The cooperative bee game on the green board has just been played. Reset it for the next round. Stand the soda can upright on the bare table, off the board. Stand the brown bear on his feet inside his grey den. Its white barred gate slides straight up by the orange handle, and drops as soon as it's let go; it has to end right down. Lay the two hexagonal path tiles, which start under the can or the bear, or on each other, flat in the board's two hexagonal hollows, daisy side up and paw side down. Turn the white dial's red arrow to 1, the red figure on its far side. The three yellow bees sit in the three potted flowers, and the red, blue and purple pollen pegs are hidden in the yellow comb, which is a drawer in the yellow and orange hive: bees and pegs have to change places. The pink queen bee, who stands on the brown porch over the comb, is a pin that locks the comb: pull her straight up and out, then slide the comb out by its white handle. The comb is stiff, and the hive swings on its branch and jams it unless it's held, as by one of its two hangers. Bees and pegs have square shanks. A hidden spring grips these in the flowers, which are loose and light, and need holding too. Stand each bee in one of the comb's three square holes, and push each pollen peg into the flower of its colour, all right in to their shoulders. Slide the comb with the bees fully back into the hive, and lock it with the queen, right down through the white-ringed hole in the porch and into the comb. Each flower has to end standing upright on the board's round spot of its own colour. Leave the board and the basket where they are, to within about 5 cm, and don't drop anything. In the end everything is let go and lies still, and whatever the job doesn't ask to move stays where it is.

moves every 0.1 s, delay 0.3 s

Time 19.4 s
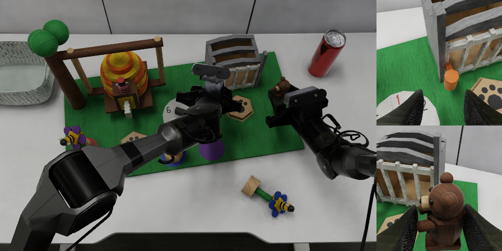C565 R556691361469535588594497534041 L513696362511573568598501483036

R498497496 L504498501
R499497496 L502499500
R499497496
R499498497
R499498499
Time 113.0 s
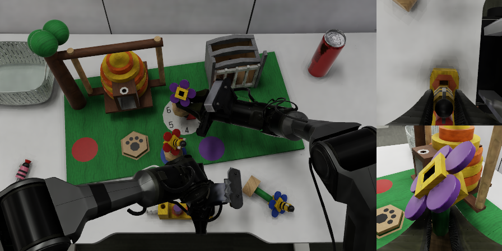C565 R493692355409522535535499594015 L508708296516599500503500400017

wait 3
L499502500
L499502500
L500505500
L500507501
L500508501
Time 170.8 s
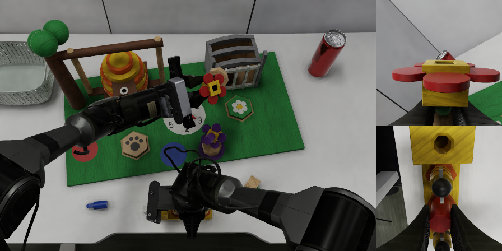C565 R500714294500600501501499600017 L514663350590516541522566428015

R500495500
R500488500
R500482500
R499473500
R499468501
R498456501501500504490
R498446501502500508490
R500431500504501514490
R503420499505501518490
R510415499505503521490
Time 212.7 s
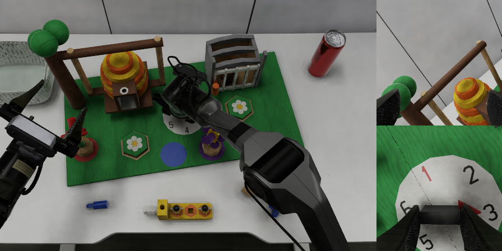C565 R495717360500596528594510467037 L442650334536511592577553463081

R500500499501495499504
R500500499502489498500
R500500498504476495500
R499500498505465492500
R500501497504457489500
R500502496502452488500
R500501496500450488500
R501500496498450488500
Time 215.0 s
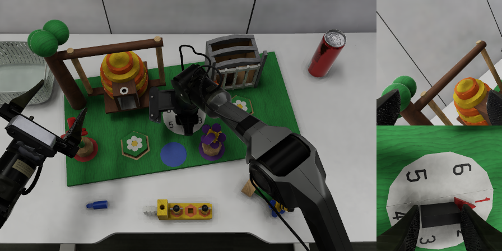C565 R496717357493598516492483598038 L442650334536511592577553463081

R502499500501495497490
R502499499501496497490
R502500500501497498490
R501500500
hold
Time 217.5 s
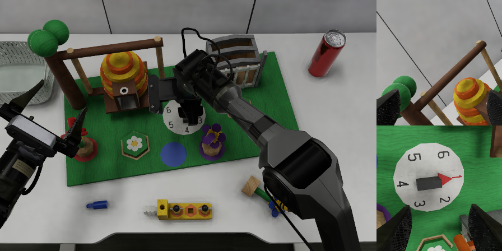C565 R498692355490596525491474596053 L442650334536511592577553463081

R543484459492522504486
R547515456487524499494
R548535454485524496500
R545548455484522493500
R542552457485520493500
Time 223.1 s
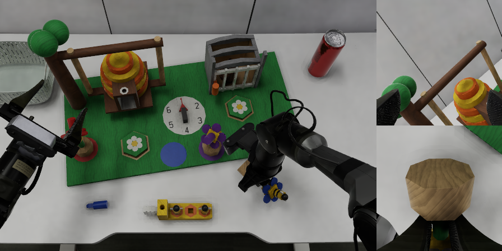C565 R538707312497599489577509563015 L442650334536511592577553463081

R469453526493542528490
R465456528492542528490
R463457531492542528490
R459461538492543528490 L506502507497501505500
R457463545493544528490 L512504515495502510500
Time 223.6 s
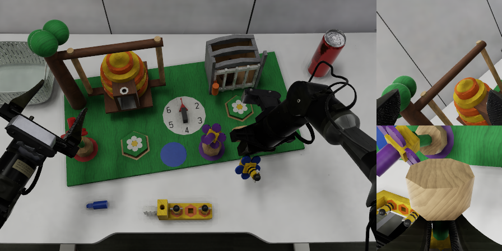C565 R527690324455589495589545501015 L442650334536511592577553463081

R453468551492544528490 L530509527491505520460
R449474555491543527490 L545514535487508528460
R447484554491542526490 L560521529484512533462
R447490553491541524490 L568527519482514535482
R458493542493533518490 L570527503484517533494
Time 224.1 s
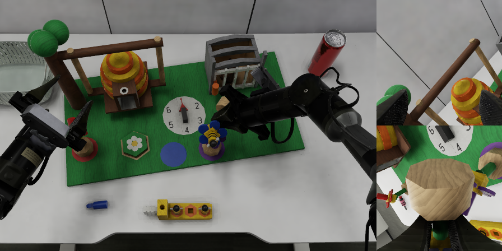C565 R511680341432570521553567448015 L451651341539525589563563455046

R468494532494525514490 L569527492485518532500
R482491520498514509490 L554522487488516525500
R491489512500507506490 L539517486490511517500
R495488508502503504490 L520511491494506509500
R496487506502502503490 L509506496497502504500
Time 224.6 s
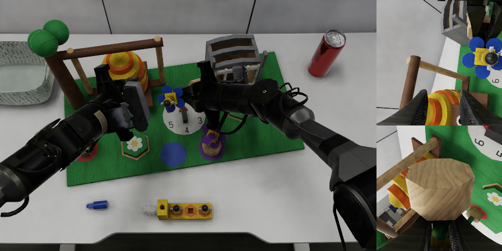C565 R495683355433560543512566426015 L479660343539559571516571432028

R496487506502501503490 L504503499
R496487505502501503490 L503502501
R497490503 L503501501
R498494502 L503501501
R498495501 L502501501
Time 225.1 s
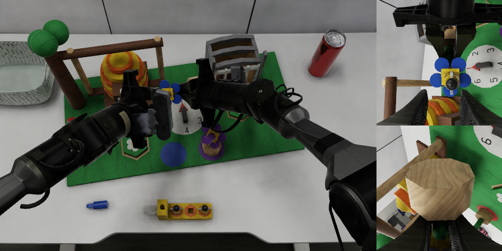C565 R495682357433559546508567426015 L483662340537565566508569428028

R499496501
hold
hold
hold
L501502502
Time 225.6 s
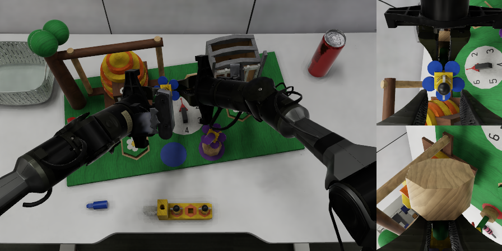C565 R494680357432558546507567426015 L484663340537566566508568427028

L502505504
L504510510
L505512515501501499500
L506513518
L506513519
L505510516501502499500
L503507513
L502502508
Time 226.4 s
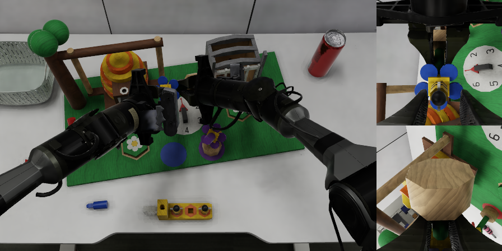C565 R494680357432558546507567426015 L486669345537567565507567426028

L501499504
L501497503
L500497503
L500497502
L500497502
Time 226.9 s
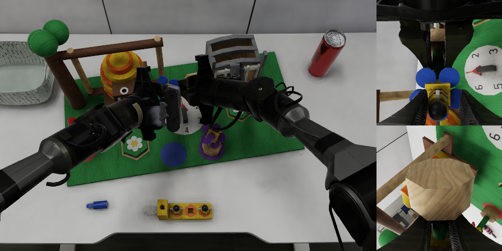C565 R494680357432557546507567426015 L487672347538567564505568426028

L500498502
hold
L500499500501500499471
L500500500501500499471
L500501499500500500483
L499501499500500500483
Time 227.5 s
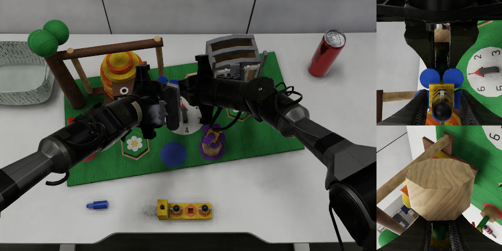C565 R494680357433558546507567426015 L487671348539566565506568427017

L500501499500500500483
L499500497
L498497495
L496493491
L495489487
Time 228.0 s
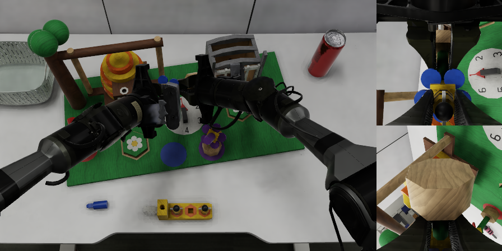C565 R494680358433557547507568427015 L487671348539565565507568427017

L494484483
R503502501 L495481481
R504503503 L499488474496500501490
R503503502 L502499468492500503490
R501503500 L508521457483499505490
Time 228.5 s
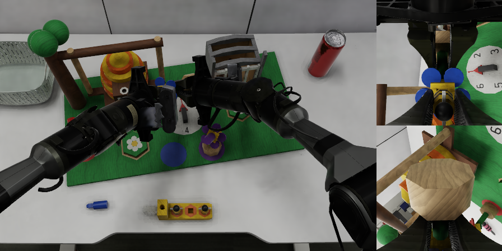C565 R493679356432557546508568427015 L485667345539565566507569428017

R500503499 L513538449477499507490
R499503499 L517549442472499509490
R499503499 L519557439470499510490
R500502499 L519560437468498511490
R499501499 L520558438469498511490
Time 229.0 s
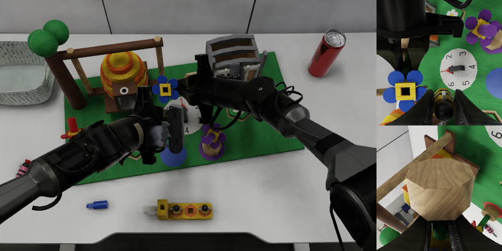C565 R494679357432557546507568427015 L489674328534579551503553415017

R499501499 L520553440470498510490
L521550442471499509490
L516538453477499507490
L512527464483500505490
L507513478490501503490
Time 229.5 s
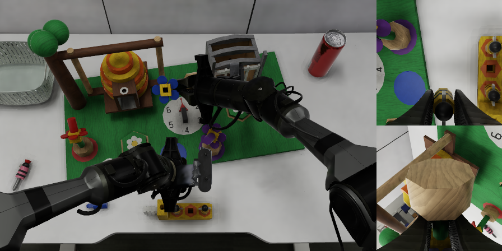C565 R494680357432557546507568427015 L496696306521596518499518402017

L504505488495501502490
L501500494497502501490
L501499495
L500500495
L500500496
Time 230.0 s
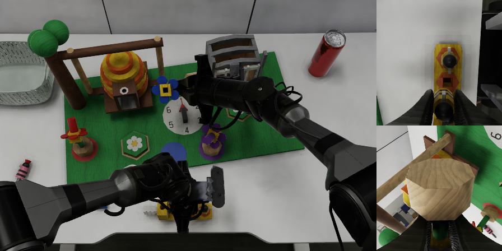C565 R494680357432557546507568427015 L500705296516599501501501400017

L500500497
L500500497
hold
hold
hold
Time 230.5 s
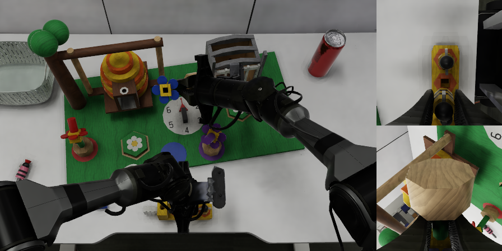C565 R494680357432557546507568427015 L500705296516599500500500400017

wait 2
L500502500
L501504500
L501507500
L501510500
L502509500
L502508500
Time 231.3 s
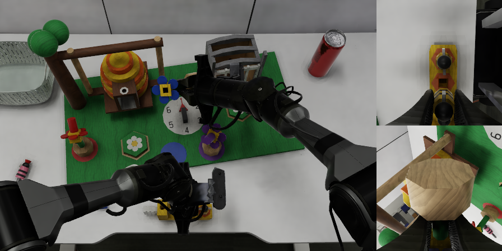C565 R494680357432557546507568427015 L500706295515599499499499400017

L501505500
L499504500
L499503500
L499503500
L498503500
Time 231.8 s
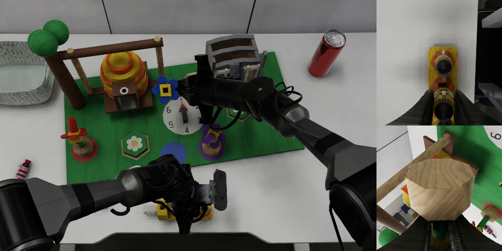C565 R494680357432557546507568427015 L501708295515599499499499400017

L499502500
L499502500
hold
hold
hold
hold
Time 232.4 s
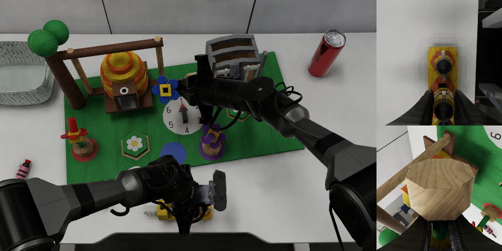C565 R494680357432557546507568427015 L501708295515599499499499400017

L500501500
L500501500
L500504500
L500507500
L500509500
L500509500
L500508500
L500508500
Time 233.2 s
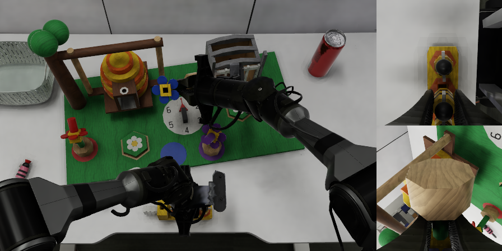C565 R494680357432557546507568427015 L501710295515599499499499400017

L499509500
L499508500
L499506500
L499505501
L499504501
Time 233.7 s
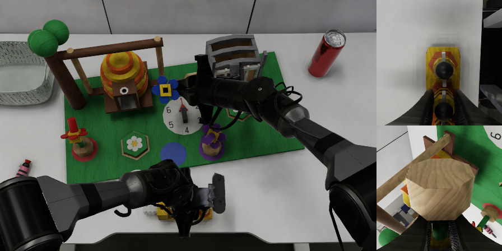C565 R494680357432557546507568427015 L501713295515599499499499400017

L499503501
L499503501
L499503501
L499502501
L500500500
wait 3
L500500501500500500514
L500500500500500500510
L500500500500500500507
L501498501
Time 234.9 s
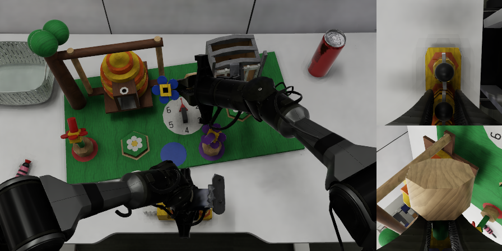C565 R494680357432557546507568427015 L501714295516599499499499400019

L501497501
L501498501
L501493500
L501488500
L498477501
L495467502
L479463505501499504500
L463462508501498508500
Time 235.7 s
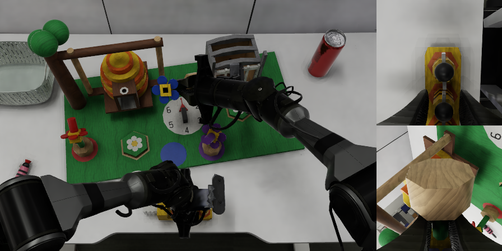C565 R494680357432557546507568427015 L501714295515599499499499400027

L441472512502497514509
L425482513502496518509
L415501509500495521500
L413513506499495523500
L418523502498496522500
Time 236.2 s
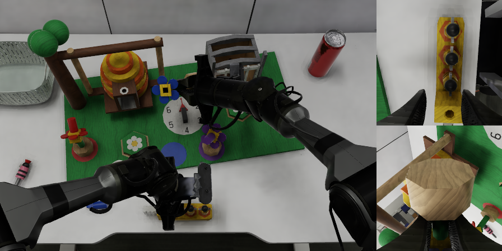C565 R494680357432557546507568427015 L486700299506600501502501400035

L423526499498496520500
L440522497498497515500
L457517497499499511500
L477509499500500506500
L489505499500500503500
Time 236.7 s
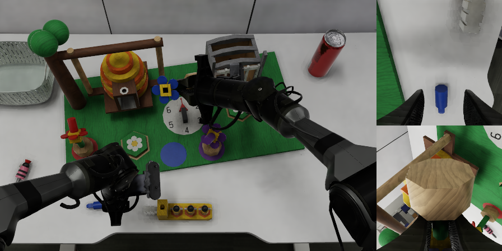C565 R494680357432557546507568427015 L453708300477597497510499400035

L495502500
L496501500
L496501499
L496501499
L497501499
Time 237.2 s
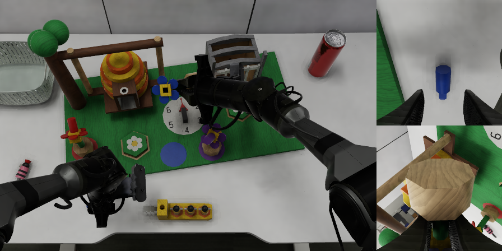C565 R494680357432557546507568427015 L449710300474597497510500400035

L498501500
hold
hold
hold
hold
R498498491499495501490 L500503500
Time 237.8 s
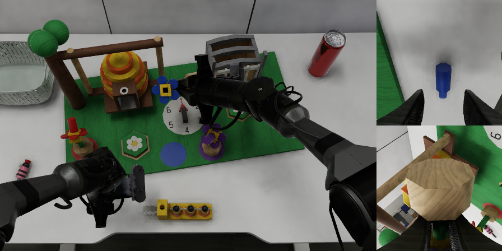C565 R494680357432557546507568427015 L448711300473596497509500400035

R496495481498490502490 L500505500
R490489460496479505490 L500512500
R486481442494470508490 L500517501
R484475431493465510490 L501520501
R485473427493463511490 L501520501501500500500
R490478440495469509490 L501516501
R494483453497476507490 L501512501
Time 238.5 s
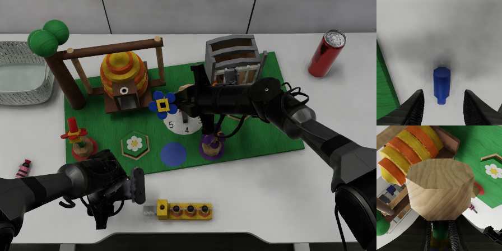C565 R490677342419554522521563425015 L447716299472596497510499400035

R498489473499486504490 L502507501
R500493487500493502490 L502503501
R501495494501496501490 L501501501
R501496496502497500490
R501496496502497500490
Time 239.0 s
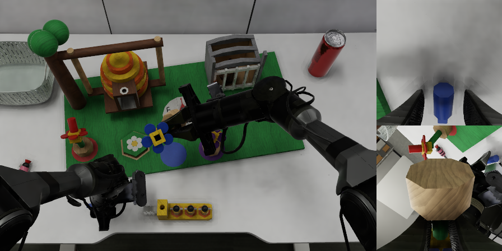C565 R486671326412547495536561429015 L447720300472596497510500401035

R501495497
R500495497
R500495499
R500497500 L501500500500500500464
R500498501 L500500500500500500464
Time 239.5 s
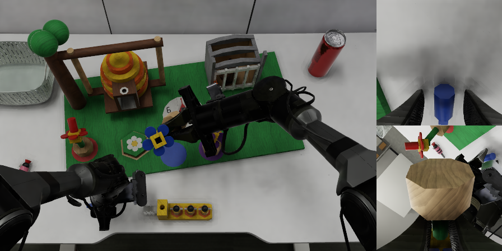C565 R486671325412547493538561430015 L447720300472596497510500401035

L500500500500500500480
L500500500500500500483
L500500500500500500483
L500500500500500500483
L500495500
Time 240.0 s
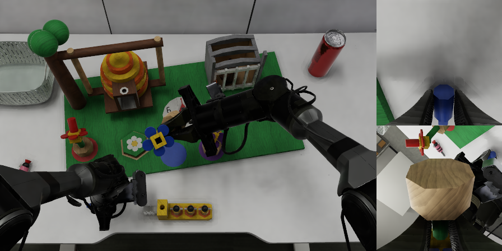C565 R486670325412547493538562431015 L447721300472596497510500401017

L500491500
L502479500500501499490
L504468500501501498490
L516456498506504491490
L527449495510507484490
L537440489516511474490
L540435482519513468490
L536433475521513463490
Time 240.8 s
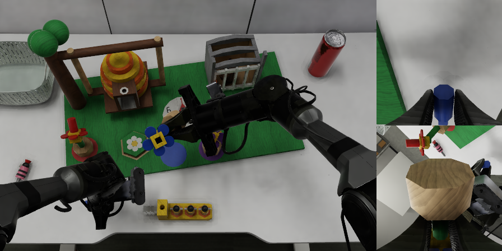C565 R486670325412547493538562431015 L451708300480598505506506400017

L533431474522513459490
L526432477523510457490
L522433480524508455490
L523434492524505455490
L525434503523502455490
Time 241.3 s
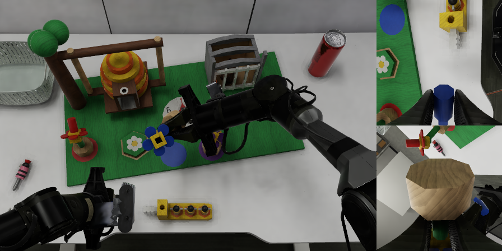C565 R486670325412547493538562431015 L463681291532589532499535406017

L534435520523500459490
L541438532522499463490
L545450543520498471490
L546463549517498477490
L537477542513499485490
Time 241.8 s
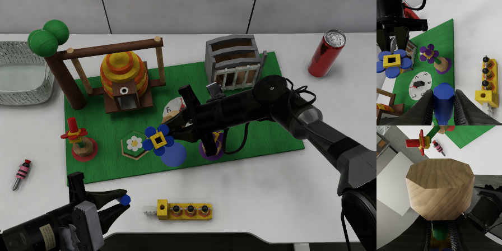C565 R486670325412547493538562431015 L474658293573543552522557421017

L528482533510500488490
L516485519506500492490
L508485510504500494490
L504486504502500496490
L503488503502500496490
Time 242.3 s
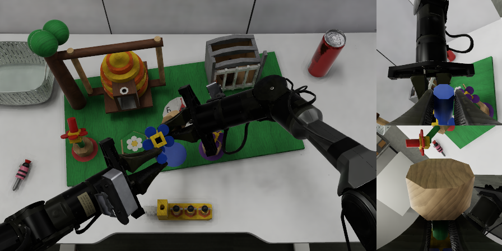C565 R486670325412547493538562431015 L488654308578523558534563430017

L502488503502500496490
L502489503502500496490
L502491502501500497490
L502494501
L501497500
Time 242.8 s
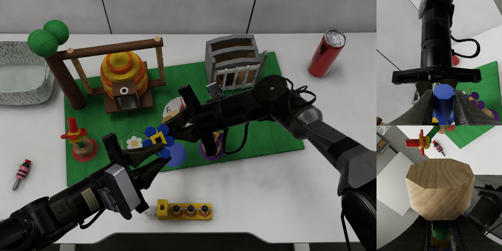C565 R486670325412547493538562431015 L489653308579520558535563431017

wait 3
L499501502
L498503503
L497506504
L497509505
L497510503
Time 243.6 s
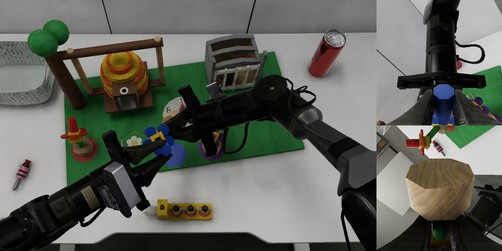C565 R486670325412547493538562431015 L489651309579518559537563431017

L498511502
L498509500
L499508499
L499507498
L499506498
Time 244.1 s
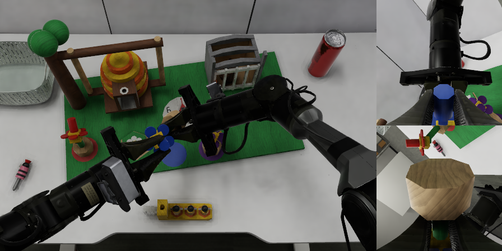C565 R486670325412547493538562431015 L488652312579517559537563432017

L499506498
L499506498
L499505498
L499503499
hold
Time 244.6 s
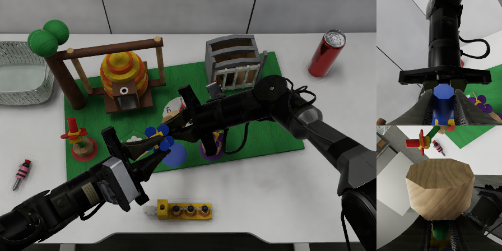C565 R486670325412547493538562431015 L488653311579518559537563431017

hold
hold
hold
L500501500
L500501501
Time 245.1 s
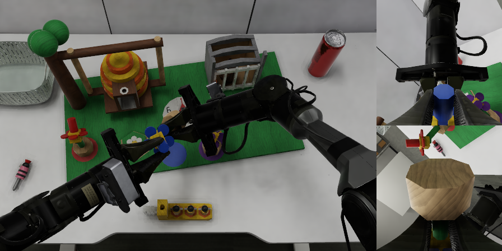C565 R486670325412547493538562431015 L488654311579518558536563431017

L499503502
L498505504
L498507504
L498507504
L498506504
L498506504
L498507504
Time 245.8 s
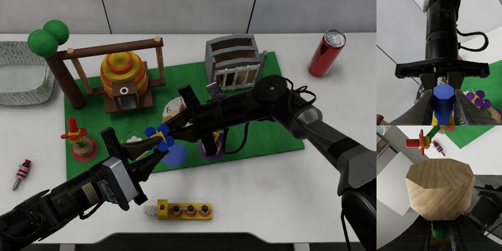C565 R486670325412547493538562431015 L487656313579518559537563431017

L497507505
L496509506
L495511507
L494512507
R499500498 L494514508498498502490
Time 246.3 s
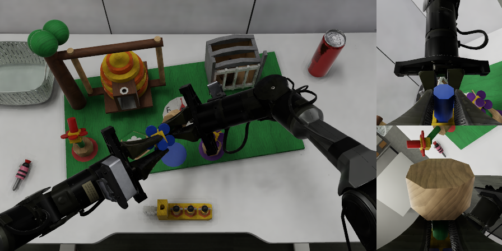C565 R487670326412547494538562431015 L487657314580516557536563432017

R499499497 L493516508498497503490
R499499497 L493515508498497503490
R499499497 L494514506498498503490
R499499497 L493514507498498503490
R499499497 L493513507497497504490
